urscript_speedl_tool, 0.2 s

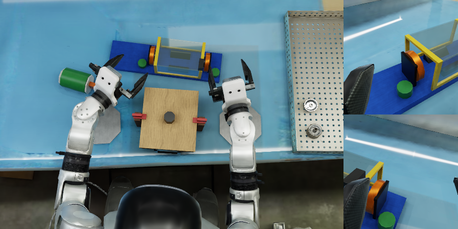R 135 839 325, -16 15 98, 97 -18 19, 73. L -97 849 331, 60 18 78, 79 3 -62, 75. Camera 955, 0 97 24, 100 0 0

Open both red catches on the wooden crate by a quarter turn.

speedl(in_tool([0.017, -0.019, -0.018, 0.62, -0.23, -0.22]), a=5) # right
rq_move(73) # right
speedl(in_tool([0.020, 0.007, -0.010, -0.49, -0.37, 0.31]), a=5) # left
rq_move(64) # left
